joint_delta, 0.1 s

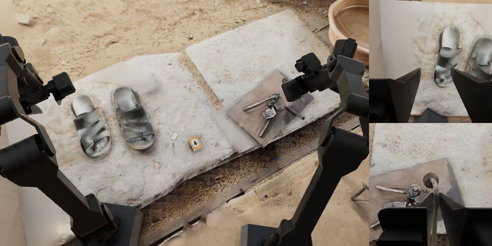R joints -14 138 110 -43 -22 -45, 535 -295 106, 39 29 -88, 57 -82 -1, 7. L joints 37 108 87 -63 0 -1, 301 449 191, 9 5 -99, 61 -79 1, 50. Camera -27 6 905, 42 6 -91, 14 -99 0

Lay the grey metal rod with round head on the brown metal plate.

R512614652469492514493 L500500500500500500499
